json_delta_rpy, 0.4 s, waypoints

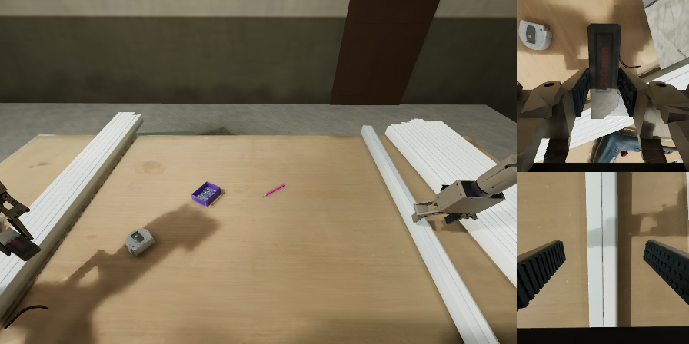R 593 -463 70, 34 -3 -94, -8 -100 0, 76. L 445 454 191, -4 -6 -100, -90 44 1, 29. Base. Camera 169 -2 586, 77 -1 -63, 0 -100 0

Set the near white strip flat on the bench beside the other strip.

{"right": {"position": {"x": -1.0, "y": 0.8, "z": -45.1}, "rotation": {"roll": 0.4, "pitch": -0.5, "yaw": 0.4}, "grip": 0.82}, "left": {"position": {"x": 0.0, "y": -0.1, "z": 0.0}, "rotation": {"roll": 0.0, "pitch": 0.1, "yaw": 0.0}, "grip": 0.00}}
